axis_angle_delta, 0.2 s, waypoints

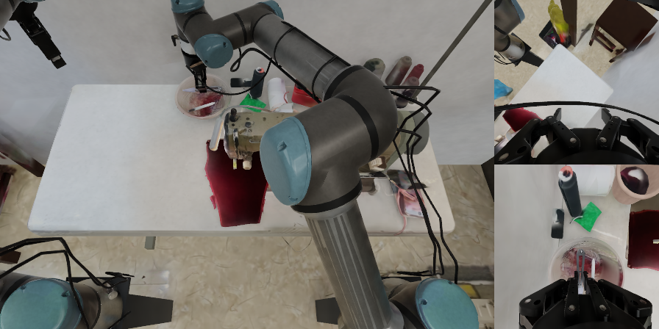R 641 133 73, 0 0 -100, -100 -8 0, 13. L 520 429 333, 0 0 -100, 77 64 0, 87. Camera 2 5 853, 43 -1 -90, 0 -100 1

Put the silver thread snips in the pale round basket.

right position: -0.1 0.0 -1.3; rotation: -0.35 0.69 -0.64 0.2; gripper: 0.0
left position: 0.0 0.0 0.0; gripper: 8.8
